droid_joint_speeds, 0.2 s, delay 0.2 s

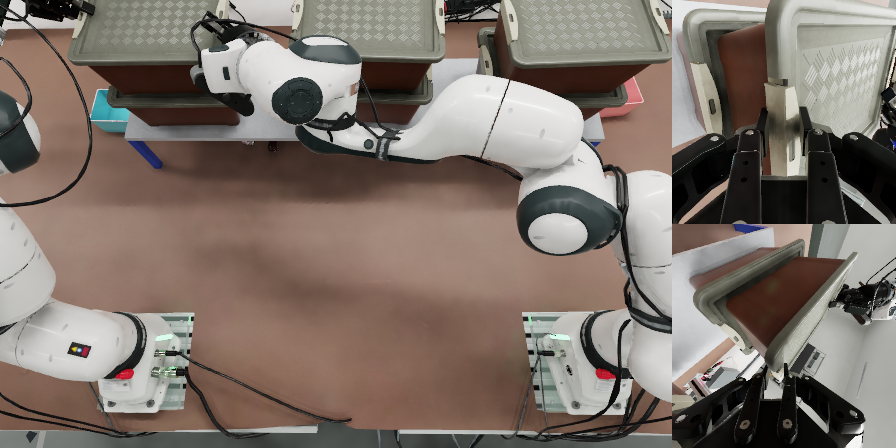R joints 44 56 32 -46 -86 144 -51, 569 265 427, 77 49 -40, 3 60 80, 26. L joints -14 28 48 -79 -61 71 30, 620 547 424, -2 -74 -67, -2 -67 74, 27. Camera -43 32 1036, 32 2 -95, 0 -100 -3

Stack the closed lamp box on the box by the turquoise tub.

[0.00, 0.00, 0.00, 0.00, 0.00, 0.00, 0.00, 0.93, -0.15, -0.07, 0.06, -0.04, 0.18, 0.14, -0.05, 0.94]
